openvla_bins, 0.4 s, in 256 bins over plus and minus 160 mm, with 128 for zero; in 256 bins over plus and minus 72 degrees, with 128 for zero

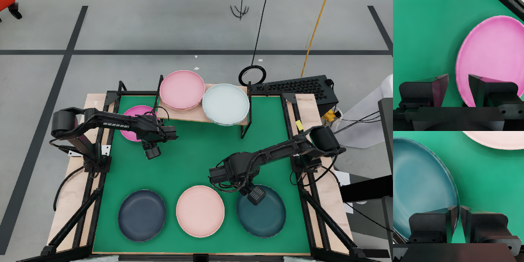R 189 243 813, 25 64 73, -61 -48 63, 5. L -236 36 921, -31 12 94, -36 -93 0, 30. Camera 906, -1 -41 -91

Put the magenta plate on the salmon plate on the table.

128 136 146 128 128 128 0 124 130 143 128 129 127 0
